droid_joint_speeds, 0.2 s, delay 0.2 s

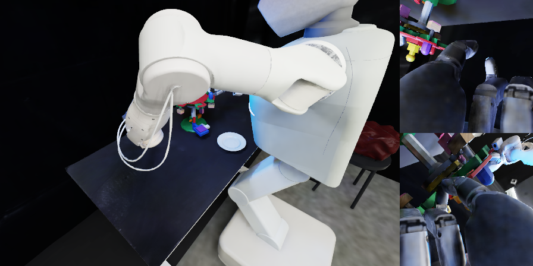R joints 58 -57 10 94 -68 -13 11, 462 -86 169, 3 86 -51, -100 2 -3, 0, tips -39 -91 193, -39 -95 193, -26 -75 100, -5 -78 93, 13 -85 83. L joints 129 -56 -80 94 -44 -40 21, 504 297 183, 34 -55 -77, 94 23 25, 21, tips -42 80 195, -41 109 195, -25 77 99, -4 79 94, 15 84 84. Camera -80 660 622, 51 -60 -62, -77 -64 0

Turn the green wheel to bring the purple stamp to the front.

[0.06, 0.08, 0.01, -0.18, 0.03, 0.15, 0.08, 1.00, 0.000, 0.000, 0.000, 0.000, 0.000, 0.000, 0.000, 0.000, 0.000, 0.000, 0.000, 0.000, 0.000, 0.000, 0.000, 0.00, 0.00, 0.00, 0.00, 0.00, 0.00, 0.00, 0.75, 0.000, 0.000, 0.000, 0.000, 0.000, 0.000, 0.000, 0.000, 0.000, 0.000, 0.000, 0.000, 0.000, 0.000, 0.000]
